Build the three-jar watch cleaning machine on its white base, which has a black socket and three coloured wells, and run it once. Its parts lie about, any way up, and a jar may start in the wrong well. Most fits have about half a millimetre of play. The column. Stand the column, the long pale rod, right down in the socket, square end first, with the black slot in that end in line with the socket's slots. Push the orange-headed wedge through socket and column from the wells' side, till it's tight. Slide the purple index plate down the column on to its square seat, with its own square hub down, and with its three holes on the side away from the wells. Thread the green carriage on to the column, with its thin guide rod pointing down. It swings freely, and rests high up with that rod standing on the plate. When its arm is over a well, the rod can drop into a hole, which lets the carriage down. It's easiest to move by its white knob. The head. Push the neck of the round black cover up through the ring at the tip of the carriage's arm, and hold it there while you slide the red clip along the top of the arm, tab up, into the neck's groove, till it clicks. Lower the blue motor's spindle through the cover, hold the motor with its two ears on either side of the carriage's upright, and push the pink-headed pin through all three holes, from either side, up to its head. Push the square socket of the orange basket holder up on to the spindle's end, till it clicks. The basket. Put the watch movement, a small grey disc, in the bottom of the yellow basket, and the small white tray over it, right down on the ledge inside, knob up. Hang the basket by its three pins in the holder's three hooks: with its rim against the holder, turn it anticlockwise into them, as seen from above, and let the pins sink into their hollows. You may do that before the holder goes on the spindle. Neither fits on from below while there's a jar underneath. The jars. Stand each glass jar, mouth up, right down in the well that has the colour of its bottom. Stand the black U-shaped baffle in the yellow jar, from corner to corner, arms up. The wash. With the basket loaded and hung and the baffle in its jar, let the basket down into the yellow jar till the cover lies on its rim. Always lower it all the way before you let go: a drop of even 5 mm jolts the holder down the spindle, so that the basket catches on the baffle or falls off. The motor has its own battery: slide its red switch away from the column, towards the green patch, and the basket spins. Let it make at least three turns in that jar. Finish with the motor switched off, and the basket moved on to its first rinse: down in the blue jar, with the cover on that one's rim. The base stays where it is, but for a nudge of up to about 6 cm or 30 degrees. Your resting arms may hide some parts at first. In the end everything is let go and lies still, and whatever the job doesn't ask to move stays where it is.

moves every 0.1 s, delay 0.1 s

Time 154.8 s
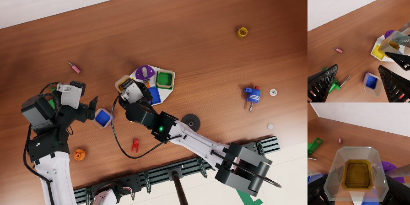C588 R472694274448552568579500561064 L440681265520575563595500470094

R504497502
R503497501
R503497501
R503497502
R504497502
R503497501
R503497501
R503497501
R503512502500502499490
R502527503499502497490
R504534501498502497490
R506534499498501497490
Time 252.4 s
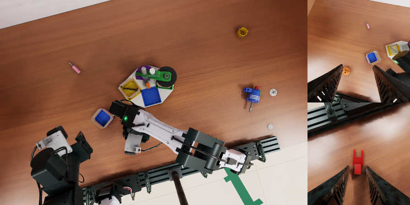C588 R483720215489579440401499517028 L433671227472581551588500548070

R501500500499502499488
R501501500500502499495
R501500500500501499494
R501500500500501499494
R496483503501501502490
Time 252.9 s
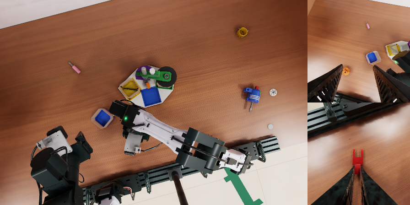C588 R483720215489579440402499518012 L433671227472581551588500548070

R491466506503501506490
R493452511503503506490 L512503510504507503500
R493440516504506507490 L524506520508514506500
R508438527503514507490 L538513528510521508508
R523443539503523505490 L543516532511524509508
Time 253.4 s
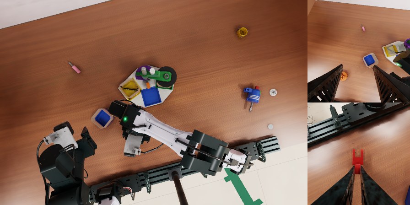C588 R484712215489579440402501519012 L437673233474576560592501539071

R536446545501530502490 L547525535508527508511
R539449545500532501490 L549531535506529508507
R537448542500531501490 L549532535506529509510
R536448542500531501490 L550531534506530510508
R537451542500531501490 L550528533508530511508
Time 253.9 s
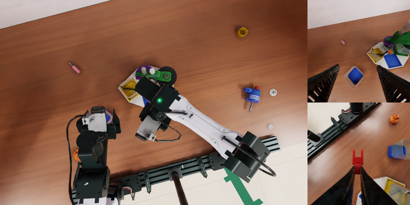C588 R497693233466580450416499554012 L456682252491561579599509505088

R538455542501532501490 L551527533508531511500
R540468544501533501490 L550529531507531512500
R540480545502533501490 L549529530507531512500
R541495545501533500490 L543519526507527510500
R541504545501533500490 L537510522507523508500
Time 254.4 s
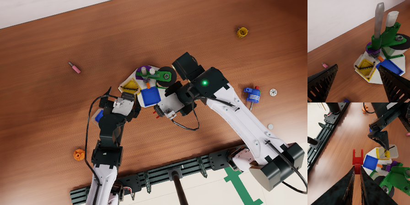C588 R511682252448579469446497584012 L473692269513548587593524473094

R543509544500534499490 L529501517507518506500
R544509544500534499490 L525496516507515504500
R543514544498533498490 L515494509505510503500
R543519543497533498490 L507495504502506502500
R530519535497528498490 L505494502502504501500
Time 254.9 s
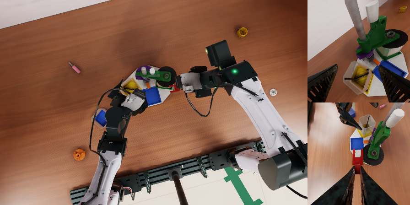C588 R526689272438579494486497599012 L480697273524545586586532460094

R518519526496523497490 L504493503502503500500
R501515513496514498490 L504494502502503500500
R492512504496508498490 L504494502502503500500
R495507501497505498490 L505494502501503500500
R498504499498503498490 L505494502501503500500
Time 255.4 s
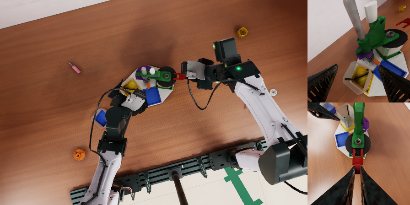C588 R528695281438578505506499600012 L480696274524545586585533459094

R502501501500503498490 L504494502501503499500
R503501502 L504494502501503499500
R503501502 L504494502501503499500
R503501501 L505494502501503500500
R503501501 L505494502501503500500
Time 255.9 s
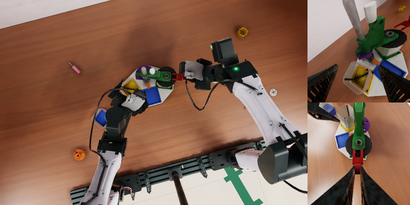C588 R527696280438578504508501600012 L481696273525545586585532459094

R503501501 L504494503
R503500501 L503493503
R503500501 L503493503
R502500501 L503493503
R502499501 L503493503
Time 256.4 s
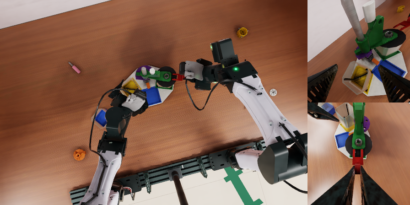C588 R528696280439579504508501600012 L481697273525545586585532458094

R502499501 L503493503
R502499501 L503492504
R502499501 L502492504
R499497504502501499490 L502492504
R495494508503501498490 L502492504
R493495507503501498490 L502492504
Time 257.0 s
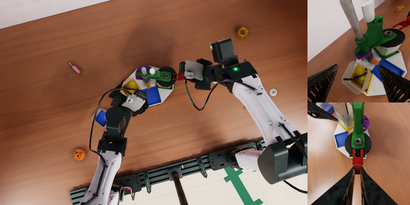C588 R528697281440579505509500600012 L481697273526546585584532457094

R491496507503501498490 L502492504
R491496508503501498490 L502492504
R491497508502501498490 L502492504
R494499506501501499490 L502493503
R497499504500501499490 L501496502
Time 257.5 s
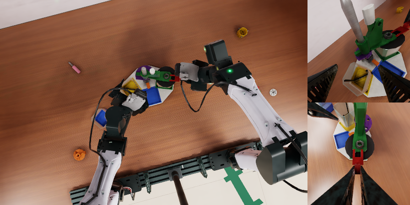C588 R525698280442581505508500600012 L481696274526545585584533457094

R499499504 L501497501
R499499504 L501497501
R499499504 L500497501
R499498504 L500497501
R500498504 L501497501
R499499504 L501497501
R499498505 L500497501
R500498504 L500497501
R500498504 L501497501
R500498505 L501497501
R500498505 L500497501
R499498504 L500497501
R499498505 L500497501
R500498505 L501497501
R500498505 L501497501
R499498505 L500497501
R500498505 L500497501
R500498504 L500497501
R499498504 L501497501
R500498505 L501497501
R500498505 L500497501
R500498505 L500497501
R500498505 L500497501
R499498505 L501497501
R500498504 L501497501
R500498503 L500497501
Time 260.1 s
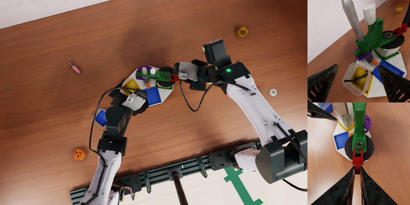C588 R524698280442581504509501600012 L481696274527545585584533457094

R500498503 L500497501
R500498503 L500497501
R500498503 L500497501
R500498503 L500497501
R500498503 L501497501
R500498503 L501497501
R500498502 L500497501
L500498501
L500498500
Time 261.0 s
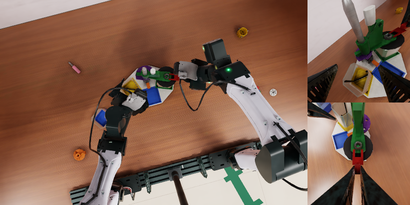C588 R524698281443582505509500600012 L482695274527544586584533457094

hold
hold
hold
L500498500
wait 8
R500505495498500501490
R500510491496500502490
R500510490496500501490
R501510490496500501490
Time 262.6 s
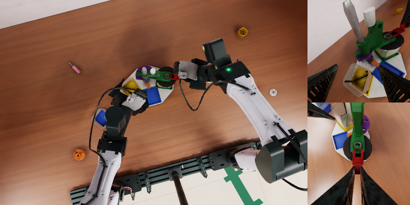C588 R524698281443582506509500600012 L482695274527544586584533457094

R498505496499500501490
R496500502501500501490
R495501501
R494501500
R493500501
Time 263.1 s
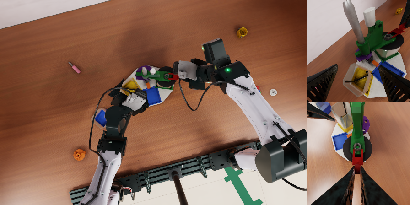C588 R523698281442581506509500600012 L482695274527544586584533457094

R492499501
R495500501
R497501500500500500490
hold
hold
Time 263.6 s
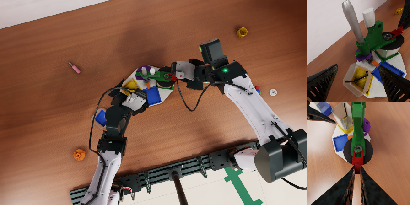C588 R522698281442581505509500600012 L482695274527544586584533457094

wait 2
R497500502
R494500504501501499490
R493500504
R493500504
R493501504
R493501504
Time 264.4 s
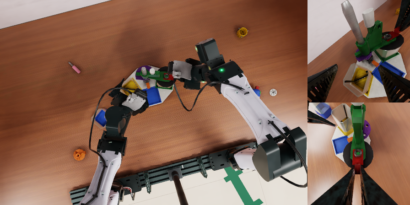C588 R519698281442581505509500600012 L482695274527544586584533457094

R496501503
R497501502
R503500497501499500490
R509500492
R505500496
R501501499500500500490
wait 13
R502501499500500500519
R502501499500500500519
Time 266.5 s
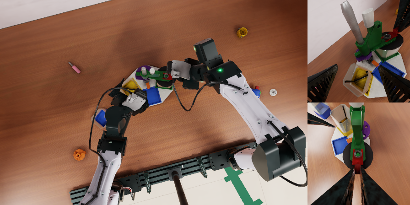C588 R518698282442581506510500600014 L482695274527544586584533457094

R501500498500500500513 L515493489502505496500
R501500498 L529485478504509492500
R512483500502500501500 L550476474505516489500
R522467501504500501500 L564476475503521487500
R543472501504507501505 L571498481495525490500
